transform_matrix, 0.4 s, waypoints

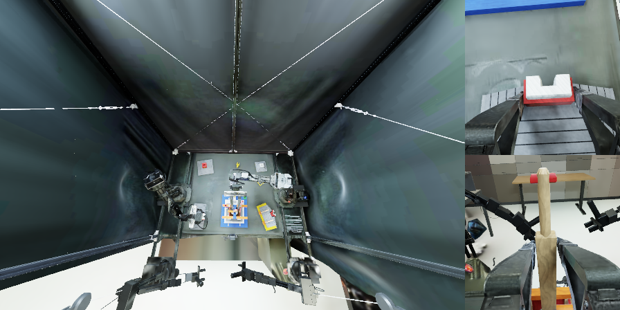R -130 -15 323, -100 1 3, 1 100 -1, 21. L -172 242 70, -2 -59 -80, -100 5 -1, 52. Camera -180 15 1234, 43 -1 -90, 1 -100 1
right matrix: 0.029 0.006 -1.000 -0.130 0.006 1.000 0.006 -0.015 1.000 -0.006 0.029 0.323; gripper: 0.021
left matrix: -0.040 -0.999 -0.023 -0.172 -0.803 0.046 -0.595 0.242 0.595 -0.006 -0.804 0.070; gripper: 0.052

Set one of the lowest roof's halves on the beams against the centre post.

right gripper: 0.007
left matrix: 0.171 -0.978 -0.120 -0.195 -0.744 -0.048 -0.666 0.199 0.646 0.203 -0.736 0.167; gripper: 0.038
